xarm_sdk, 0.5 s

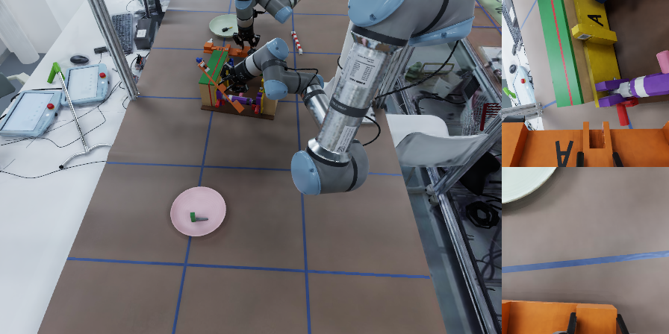R 457 -329 65, -4 -25 -97, -99 15 0, 41. L 530 115 188, 68 -21 -70, -64 30 -71, 31. Camera 377 1112 1026, 3 -58 -82, -100 -4 0
right.set_servo_cartesian([456.6, -329.0, 64.5, 180.0, -14.9, -98.5])
right.set_gripper_position(395)
left.set_servo_cartesian([529.9, 115.4, 188.0, -134.9, 4.0, -111.2])
left.set_gripper_position(300)

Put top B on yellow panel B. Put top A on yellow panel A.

right.set_servo_cartesian([456.7, -329.0, 64.6, 179.9, -14.9, -98.5])
right.set_gripper_position(2)
left.set_servo_cartesian([531.2, 75.1, 195.3, -137.0, 14.7, -121.0])
left.set_gripper_position(3)
